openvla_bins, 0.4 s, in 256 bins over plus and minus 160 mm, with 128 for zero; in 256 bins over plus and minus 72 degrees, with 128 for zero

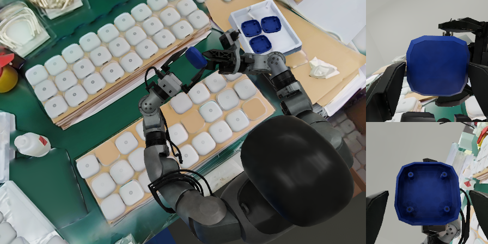R 47 -170 637, -96 -3 -28, -28 3 96, 81. L 29 -166 631, 72 -68 -12, 69 69 20, 64. Camera 758, -1 -25 -97

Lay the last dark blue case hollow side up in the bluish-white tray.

125 128 128 128 128 128 255 128 128 128 128 128 128 154
